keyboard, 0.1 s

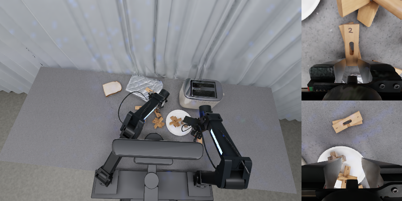R 287 902 188, 0 100 0, -50 0 -86, 38. L 43 1031 384, -8 98 20, -92 0 -39, 27. Camera 1054, 1 92 39, 100 -1 0

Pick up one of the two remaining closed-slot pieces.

R> x1 L> f1 w1 x11
